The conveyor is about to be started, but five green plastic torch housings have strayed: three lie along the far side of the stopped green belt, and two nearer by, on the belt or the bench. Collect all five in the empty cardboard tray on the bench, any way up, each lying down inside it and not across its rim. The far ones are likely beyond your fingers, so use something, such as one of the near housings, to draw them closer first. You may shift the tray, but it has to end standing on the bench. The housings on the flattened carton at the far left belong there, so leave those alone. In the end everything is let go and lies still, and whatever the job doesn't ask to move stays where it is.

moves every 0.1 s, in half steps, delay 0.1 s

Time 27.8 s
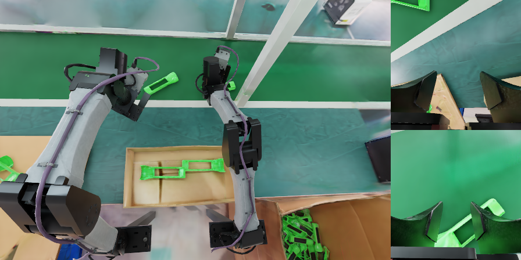C569 R543667382535547581593490465064 L449642321485590541589531466087

R482432459505528505513 L395508705591380497500
R507434479506520503500 L392510696598382494500
R526436490506516503500 L389510692604384491500
R525438494506510501500 L397512665596398492500
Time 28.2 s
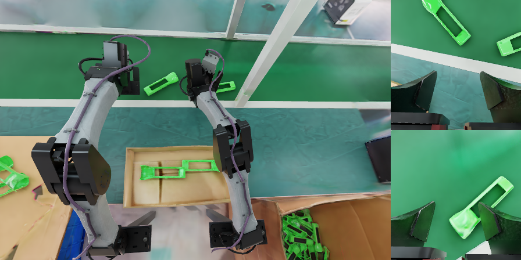C569 R534666376542549577589492456086 L439651347461575554592530525087

R523444493506508501500 L404512642590412493500
R521444495506506501500 L422502604569436496500
R521444495506506501500 L437494574555452500500
R519450495504504501500 L450478549540466504500
